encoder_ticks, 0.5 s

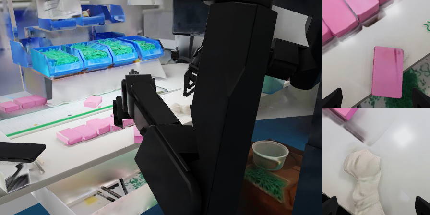R joints -23 30 39 -105 -37 -7 80, 409 -132 67, 32 24 -92, 59 -81 -1, 83. L joints -4 -17 -10 114 22 -16 -70, 343 148 47, 49 -34 -80, -55 -83 2, 73. Camera -278 641 405, 68 -64 -37, -68 -73 1
1782,2385,2496,848,1628,1974,2959,83,1998,1859,1940,3348,2301,1861,1247,73

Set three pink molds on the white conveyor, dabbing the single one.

1780,2443,2553,795,1596,1946,2940,84,2015,1831,1899,3356,2316,1870,1221,74
